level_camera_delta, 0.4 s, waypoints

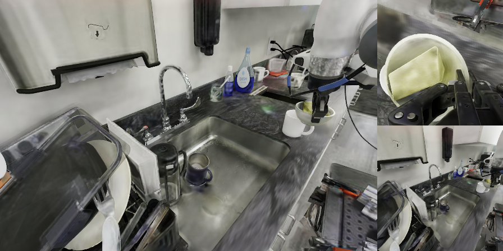R 392 303 500, 22 97 13, -41 21 -89, 9. Camera 453, -2 53 85, 100 4 0

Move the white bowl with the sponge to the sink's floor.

R371552446503490502491
